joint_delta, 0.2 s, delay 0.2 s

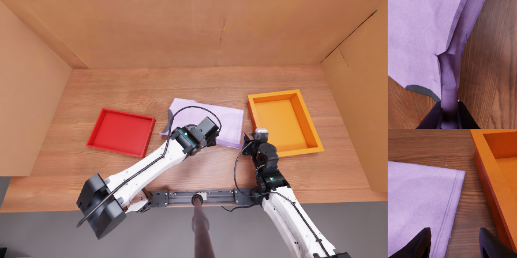R joints 9 42 6 5 7 4, 265 -234 105, 86 0 -50, 0 -100 1, 39. L joints -48 89 66 -50 -18 44, 260 35 146, 42 0 -91, -91 0 -42, 11. Camera 63 32 796, 33 -1 -94, -2 -100 0

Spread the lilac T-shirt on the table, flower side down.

R438337591271441470501 L440444302700426513489
